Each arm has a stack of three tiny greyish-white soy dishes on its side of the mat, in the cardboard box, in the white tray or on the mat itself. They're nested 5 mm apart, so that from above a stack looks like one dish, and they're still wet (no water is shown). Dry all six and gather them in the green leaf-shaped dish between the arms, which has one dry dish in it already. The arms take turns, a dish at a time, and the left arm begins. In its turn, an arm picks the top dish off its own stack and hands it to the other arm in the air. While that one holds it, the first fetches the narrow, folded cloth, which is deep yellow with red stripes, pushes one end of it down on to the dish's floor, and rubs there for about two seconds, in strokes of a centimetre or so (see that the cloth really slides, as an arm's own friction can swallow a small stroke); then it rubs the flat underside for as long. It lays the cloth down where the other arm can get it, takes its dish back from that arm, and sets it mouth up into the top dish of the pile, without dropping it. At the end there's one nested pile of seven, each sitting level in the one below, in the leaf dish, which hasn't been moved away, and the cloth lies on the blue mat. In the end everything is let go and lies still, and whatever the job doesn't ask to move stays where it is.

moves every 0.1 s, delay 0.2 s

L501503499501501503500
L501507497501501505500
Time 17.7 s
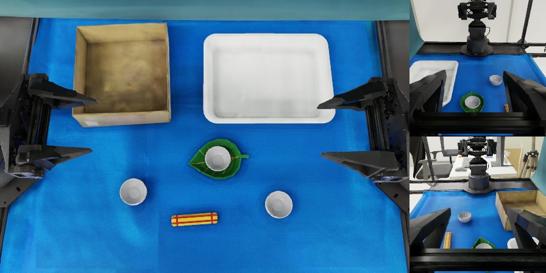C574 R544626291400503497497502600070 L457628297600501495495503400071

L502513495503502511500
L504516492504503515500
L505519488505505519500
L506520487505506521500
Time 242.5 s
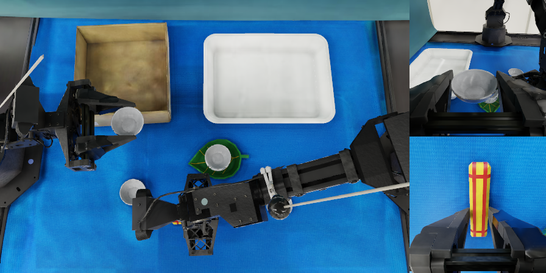C574 R497697264501600494495506600020 L469646305600503505505504400053

R498497496
R498497496
R498497496
R498497496
R498497496
R498495496
R498492496
R498492496500499502526
R498493496500499502526
R497492496500500502522
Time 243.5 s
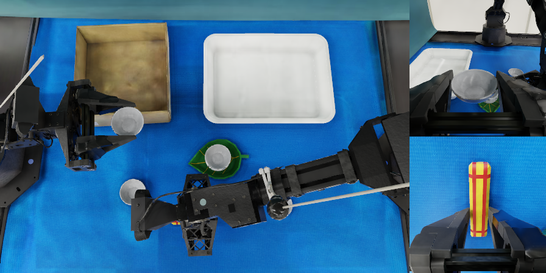C574 R497697263501600495495505600022 L469646305600503505505504400053

R497492497
R497492499
R496491498
R496491498
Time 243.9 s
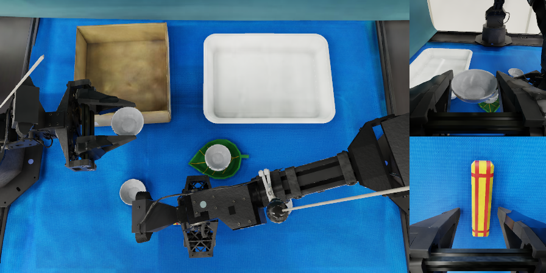C574 R498698263502600495495505600046 L469646305600503505505504400053

R496487498
R497483499
R499472501500495502500
R500464502499491502500
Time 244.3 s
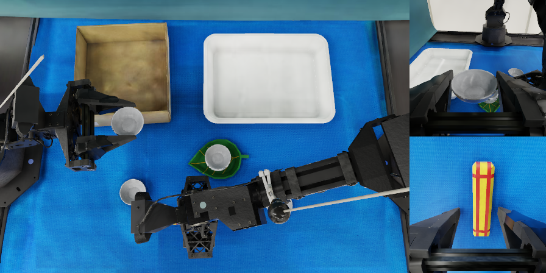C574 R497697263501600495495505600046 L469646305600503505505504400053

R501458505500485501524
R502457507500482501524
R502456508500479501514
R503456510500479501500
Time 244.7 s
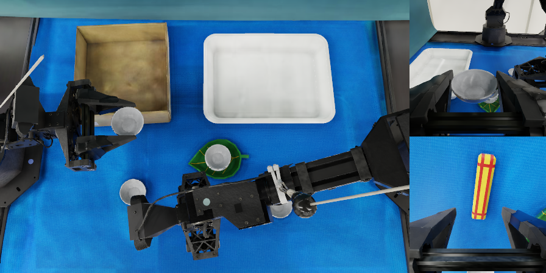C574 R498687263502600495481505598062 L469646305600503505505504400053

R503457512500479501500
R503458512500479501500
R503458512500479501500
R504457512500479501500
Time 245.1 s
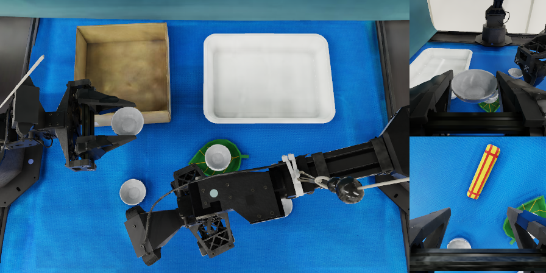C574 R499673264503600496454505589070 L469646305600503505505504400053

R504457512500479500500
R504458512500479500500
R504462516499479500500
R503465520499479501500
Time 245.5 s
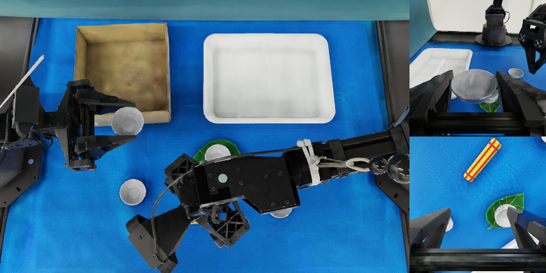C574 R501660266504600497431505572070 L469646305600503505505504400053

R502470528499479501500
R501475534500479500500
R500478537500479500500 L505499499
R501480538500479500500 L508500498
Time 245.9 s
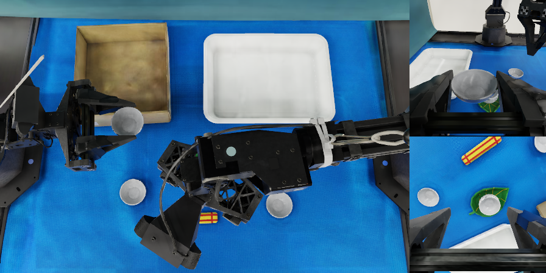C574 R502650272504600499413505550070 L469646305600503505505504400053

R501482536499481500500 L522499494499502499490
R501483533499482500500 L533498490499504499490
R501487525499487500500 L530498491499504499490
R501495516499489500500 L531497489499504499490
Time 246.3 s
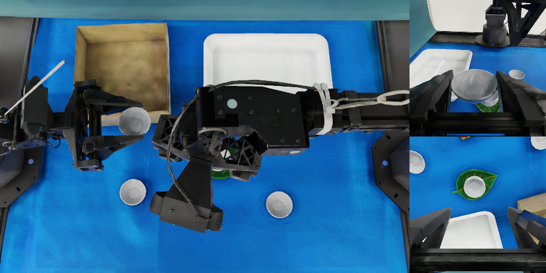C574 R502644284505600500403505524070 L473647305600503505505504400053

R501500512500490500500 L535498488499504500490
R501503511500489500500 L539498486499504500490
R502502509499493499500 L527498490499503500490
R503506507499497499500 L524498492499503499490
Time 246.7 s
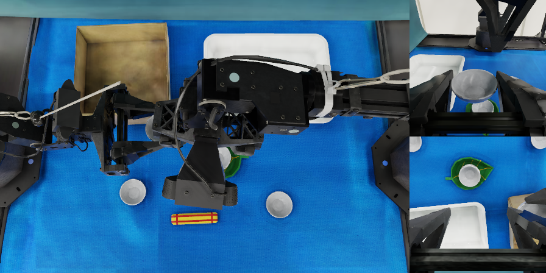C574 R502642289504600501400504509070 L485647302600503501500504400053

R503510505 L523498492
R503511503499499499500 L523497492500502499490
R504509503499498499500 L520496491
R504508503 L516497494
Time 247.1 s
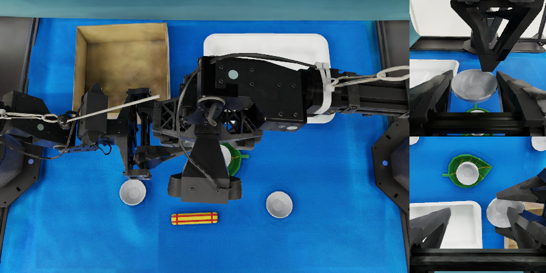C574 R501643290504600501400504504070 L495647300600503498498503400053

R504506503 L512496494
R503505503 L510496495500502500490
R504505503 L509496495
R504505503 L508496496
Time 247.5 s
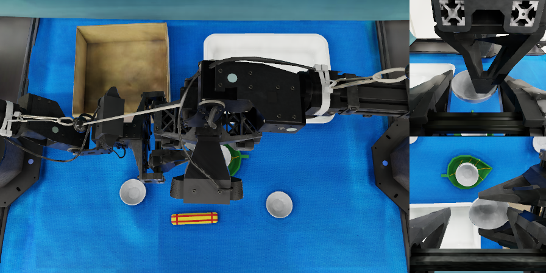C574 R501645290503600501400503502070 L500647298600503497497503400053

R504506503 L508495496
R504505503 L508495496
R503504503 L506496496
R504503503 L503497496
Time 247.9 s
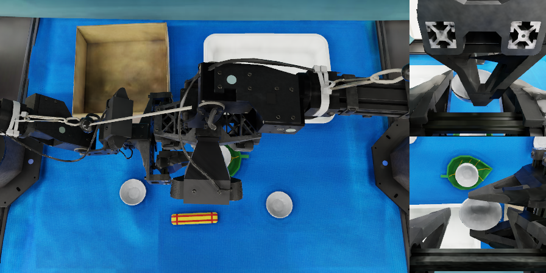C574 R501646290503600501400503502070 L503647297600504496496504400053

R504502503 L501497497
R504502503 L500495497
R504502503 L500495497
R503501502 L500495498
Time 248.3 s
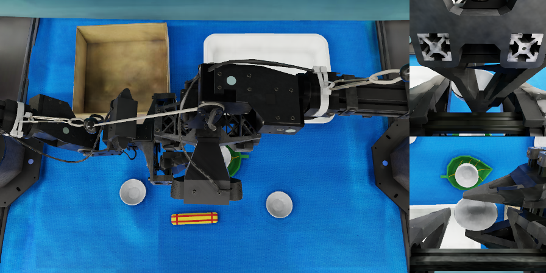C574 R501647291503600501400503502070 L504647297600504496496504400053

R502501502 L500496498
R501500501 L500496499
L499496499
L500496499
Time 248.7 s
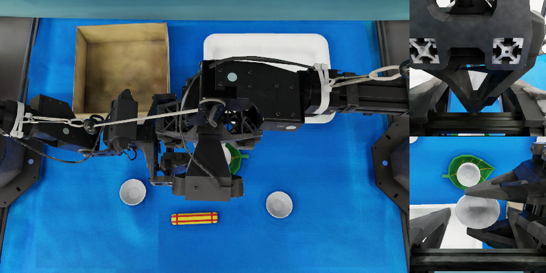C574 R502647291504600501400504503070 L504647297600504496496504400053

L500496500
hold
hold
hold
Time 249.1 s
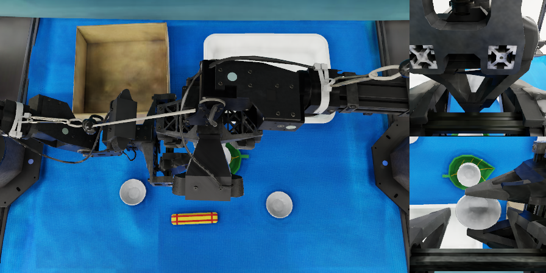C574 R502647291504600500400504503070 L504646296600503495495504400053

hold
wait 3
R500500500500500500460
R500500500500500500460
R500500500500500500460
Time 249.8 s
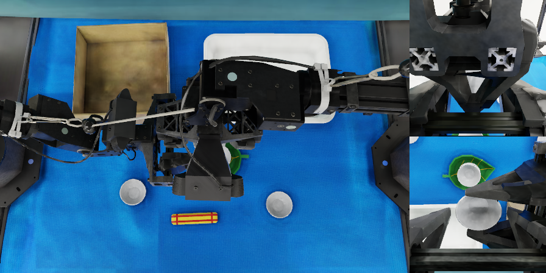C574 R502647291504600500400504503063 L504646296600503495495504400053

R499500500500500500460
R499501500500500500460
R499500500500500500460
L500501500500500500518
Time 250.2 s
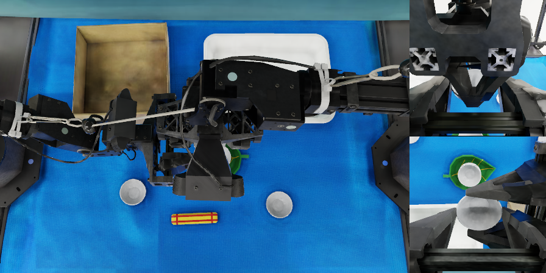C574 R502647291505600500400505503054 L504646296600503495495504400053

L500501499500500500518
L500501499500500500516
hold
hold
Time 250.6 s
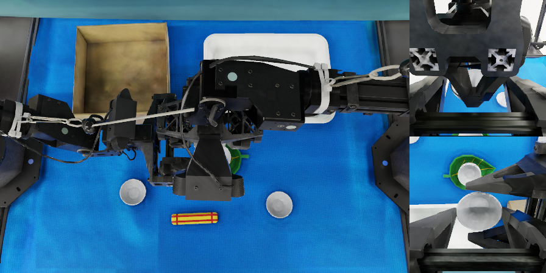C574 R502647291505600500400505503054 L504646296600503495495504400068

hold
hold
L492502499
L485501499
L471502500502501503500
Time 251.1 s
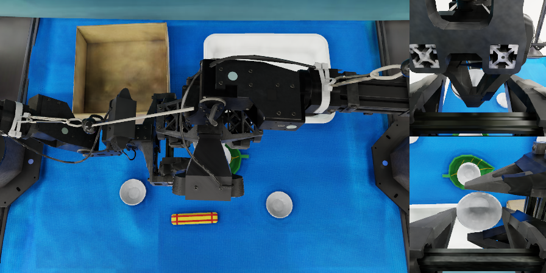C574 R502647291504600500400504503054 L504645297600503496496503400070

L461503500504501506500
L465503500504501507500
R506507501500503500490 L466508498506501511500
R511514502500507500490 L465514497509502517500
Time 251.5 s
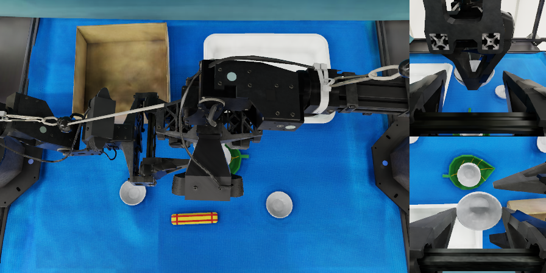C574 R502647291505600500400505503054 L495644296600505495495505400070

R520523504500512500490 L470518494509503519500
R526526506500516501490 L477522491509505520500
R521519505501513501490 L485519493506503516500
R517516503500515500490 L486519493506504516500
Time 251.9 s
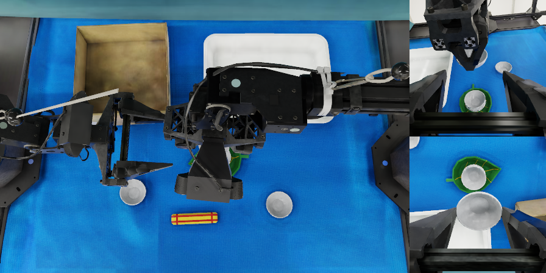C574 R505654292505600500401505512054 L485646295597522494491513401070

R515516503500518500490 L486519490507505518500
R512513503500522500490 L485520490509507520500
R508510502500522500490 L485519488509508520500
R506509502500522500490 L484519489509508520500
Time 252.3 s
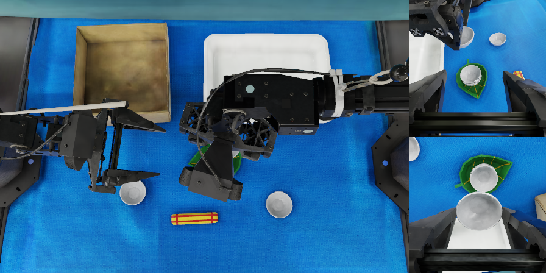C574 R510661293505600499405505532054 L480651292590542491482518403070

R505508501500522500490 L484518489509508521500
R505508501500522500490 L484517489509509520500
R505509501500522500490 L484517489508509520500
R505509501500522500490 L484518488508509520500
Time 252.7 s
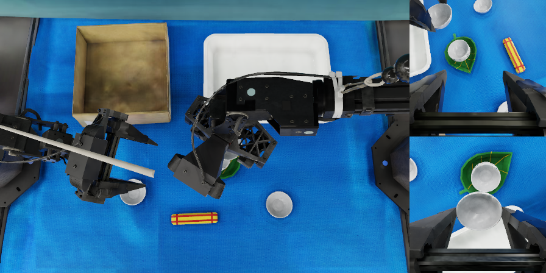C574 R511664294505600498418505557054 L475656288577563489468523408070

R505510500500522500490 L484519489508509521500
R505511501500522500490 L486521491508510521500
R505511501500522500490 L487522493509510521500
R505511501500522499490 L490523495509510520500
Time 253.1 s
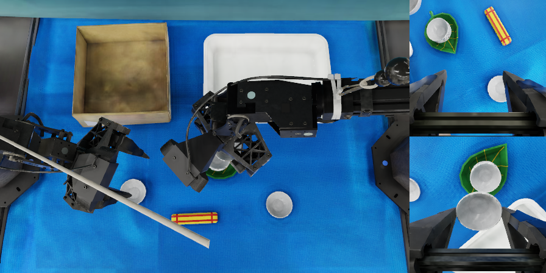C574 R511667294503600496436505577054 L470661284559580488452522415070

R505511501500522499490 L491524495509511520500
R505512501500522499490 L492526497508511521500
R505513501501522499490 L493526498508511521500
R505514502500521499490 L493525499507510520500
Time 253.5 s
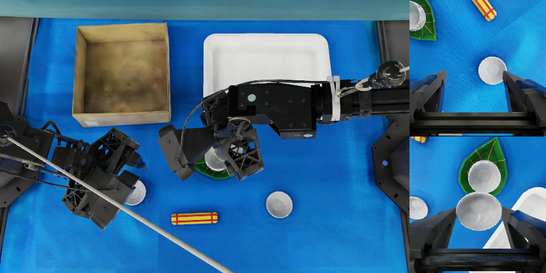C574 R511669294502600495460505591054 L468668282537592490437518424070

R505514501500519499490 L493523499506509518500
R504512502500515499490 L494519498505508514500
R504510501500512498490 L496514499504506511500
R505510501500510498490 L496513499503506510500
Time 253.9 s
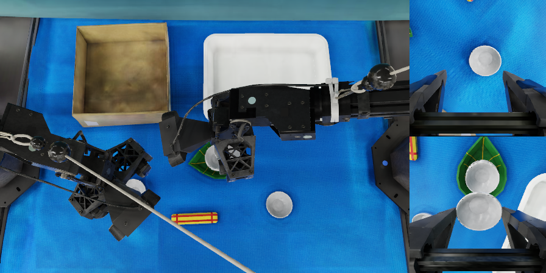C574 R511672295500600495484505598054 L467676281516599495426509433070

R505509501500509498490 L496512500503505510500
R505509501500509499490 L496510500502505509500
R504508502501507499490 L496509500502504508500
R505508502501507499490 L496508500502504507500
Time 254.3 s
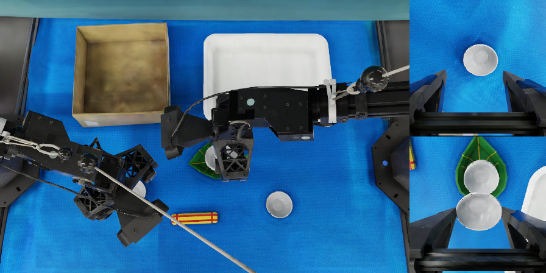C574 R511674295500600494496506600054 L466680280505600498421503438070

R505508502500507498490 L497509500502504507500
R505506501500505498490 L497507500502503506500
R504506502 L497504500501501504500
R504505501 L498502500
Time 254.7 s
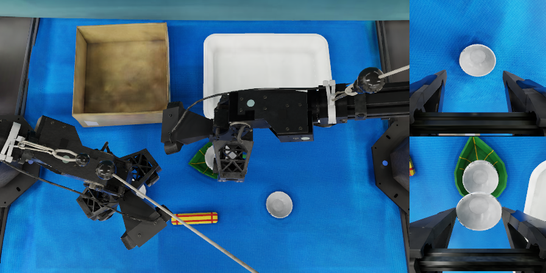C574 R512675295500600494503506600054 L466682280498600499419498442070

R504505501 L498501500
R504505501 L498501501
R503504501 L498502501
R502502501 L498502500
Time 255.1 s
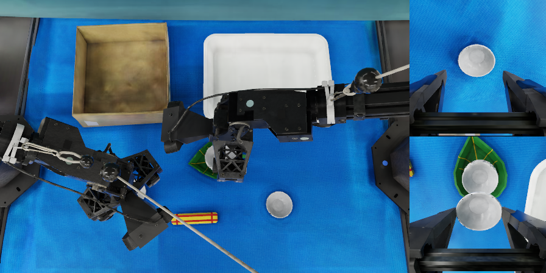C574 R512675295500600494505506600054 L466683280497600500419497442070

hold
hold
hold
hold
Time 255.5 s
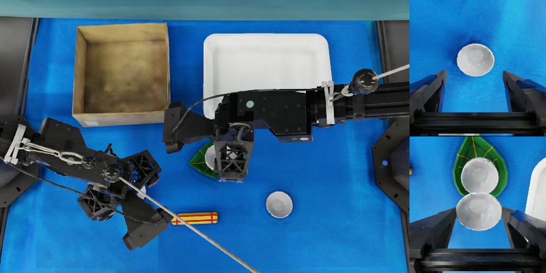C574 R513676295501600494505506600054 L465683280495600500419496442070

hold
R496503500 L500504500
R494507501 L500509501
R489514501 L500516501
R485514502 L498519501
R484512502 L496519502
R487509501 L495515502
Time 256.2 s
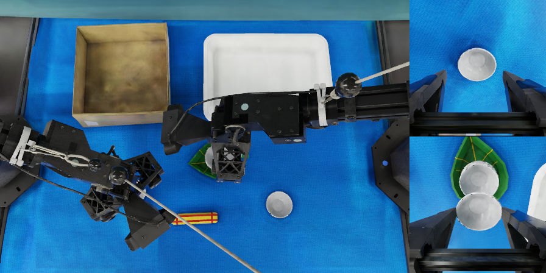C574 R511680295502600494506506600054 L466686280496600500418497442070

R490508501 L495511502
R492506501 L495509502
R493506501 L496508502
R494505500 L496507502
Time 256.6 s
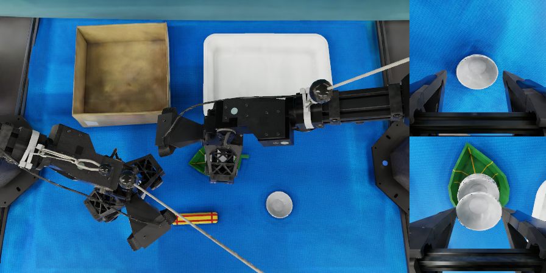C574 R509685296502600494506506600054 L466690280496600500418497442070

R495505500 L496505502
R496506500 L495504502
R496504500 L496503502
R497502499 L496503502
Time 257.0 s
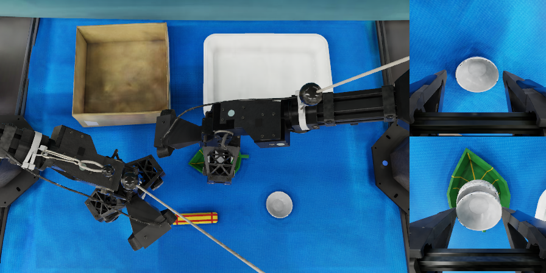C574 R508687296502600494506506600054 L466691280496600500418497443070

L496503502
L497502502
L497501501
hold
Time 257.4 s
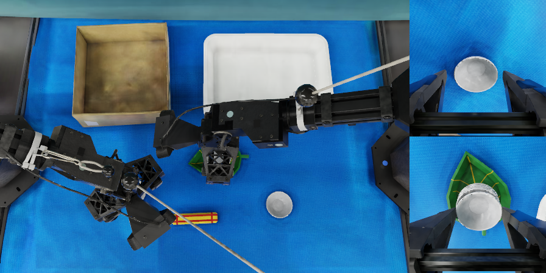C574 R507688296501600494506505600054 L466692280496600500418496443070

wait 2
R499501500
R500502500
R500504500
R501505499
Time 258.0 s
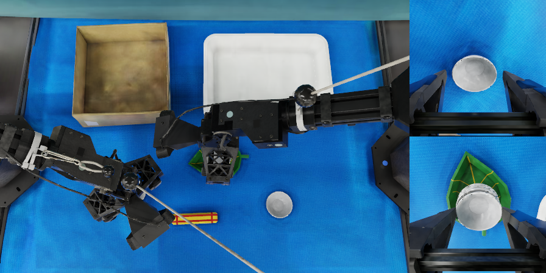C574 R507689296501600494506505600054 L465692280495600500418496443070

R502505499
R502503499
R503503499
R502502500
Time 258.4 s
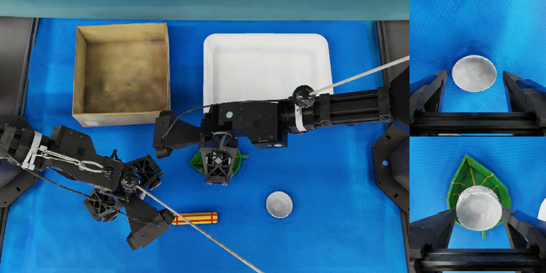C574 R507689296500600494506506600054 L465692280495600500418496443070

R503503500
R502502500
R502502500
R502502500
R502502500500500500514
R502502500500500500514
R502502500500500500513
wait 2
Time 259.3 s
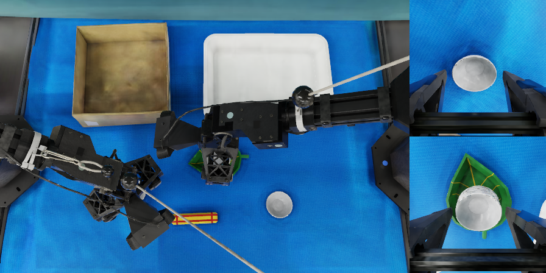C574 R507690296500600494506506600066 L465692280495600500418496443070

hold
hold
R500495499 L501500500500500500460
R500490500 L500500500500500500460
R501476499501500504500 L501500500500500500460
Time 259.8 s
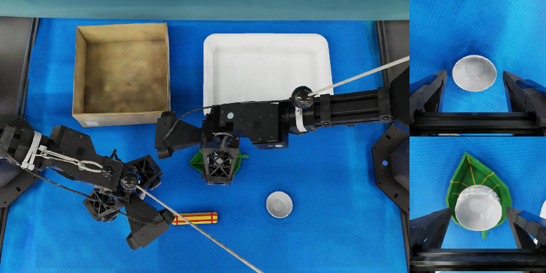C574 R507690296501600494506506600068 L465692280495600500418496443063

R501462498501500509500 L500500500500500500460
R504453497501500513500 L501500500500500500460
R505452497501500516500 L500500500500500500460
R506457496501500515500
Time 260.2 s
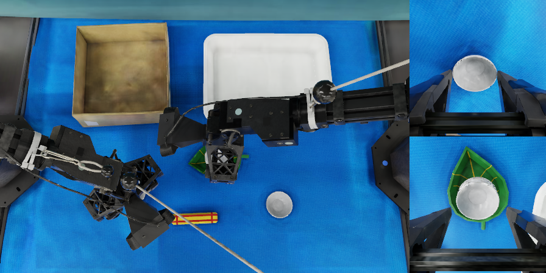C574 R509683296496600495505505600068 L465692280495600500418496443056

R507457495501500517500
R508457494500499518500
R506464494500499516500
R504472495500500517500 L501496500
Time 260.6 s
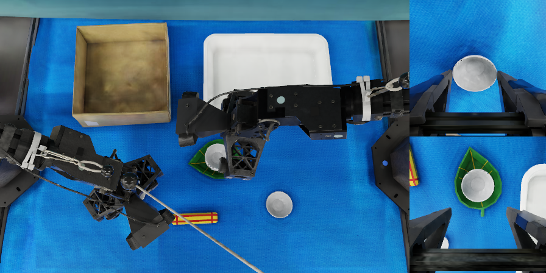C574 R511668295478597496504505600068 L465692280495600500418496443056

R504477495501499520500 L500493500
R502482495501499522500 L502481500500502499490
R500486496501499523500 L504471500500505499490
R500490496501499522500 L507463501499508499490
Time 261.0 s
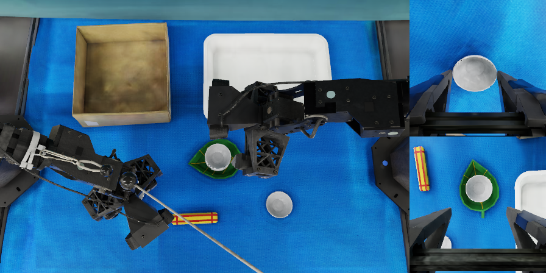C574 R514658295457590497503505600068 L464691280495600500418496443056

R500492495501499520500 L510459503500511499490
R499494496500499516500 L510464503500509499490
R499494496500499515500 L511464504500509499490
R499494497500500515500 L513461505499510499490
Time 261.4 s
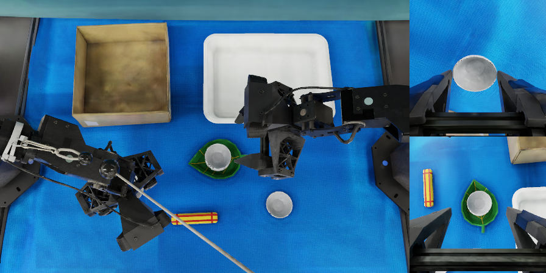C574 R514655294438578498502504600068 L466681280495600501413496450056

R499494498500500515500 L513461505499510499490
R499494497500499515500 L519463507500510499490
R499495496500499516500 L525465509500511499490
R499495497500500515500 L525471509500510499490
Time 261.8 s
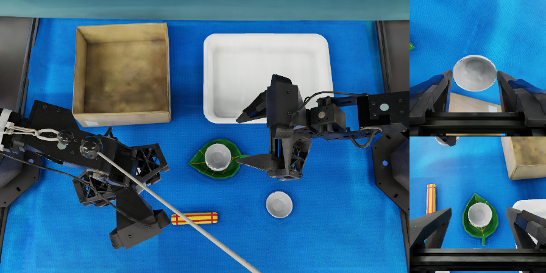C574 R515652294423564498500503600068 L470667281495600501407496463056

R499495498500500515500 L529478511500509500490
R500495497500500515500 L533482513500510501490
R500495497500499515500 L535483514500510501490
R500495496500498515500 L535484515500510500490
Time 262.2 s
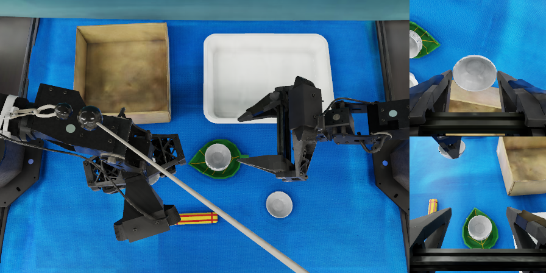C574 R515650294413549499500502600068 L479657284496600502403497476056

R499495497501498515500 L537484514500510500490
R499496497501499515500 L536484514500510500490
R499497497500499515500 L536484514500510500490
R499497498500499516500 L537482515500510500490
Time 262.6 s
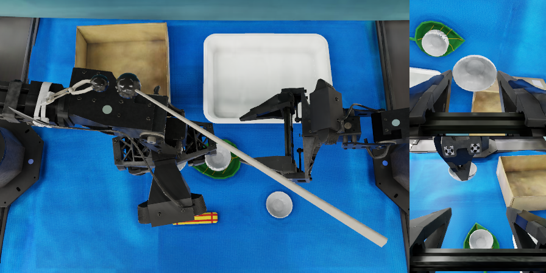C574 R516647293405531498499501600068 L491651288496600502401497489056

R499499498500500514500 L531485512499508500490
R492500499500500513500 L523488511499506500490
R485501499500500513500 L519490508500506500490
R477503498500499510500 L513493505500503499490
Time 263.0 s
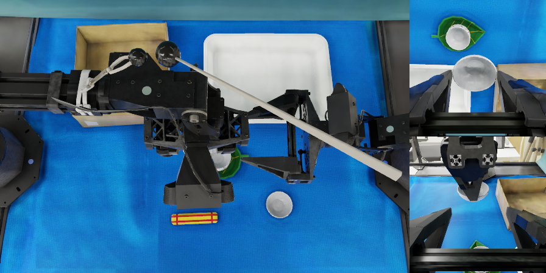C574 R516644293401512498498500600068 L502646292496600503400496501056

R473501498500499506500 L506496502
R475499498500499504500 L502497501
R477498498 L502497501
R480498498 L502497501
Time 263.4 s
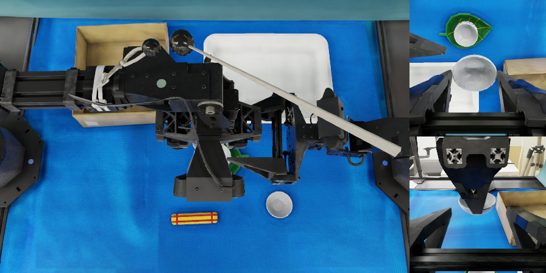C574 R510645293400503498498500600068 L506645294496600503400496504056

R482498498 L502497501
R484499498
R485500498
R488499497
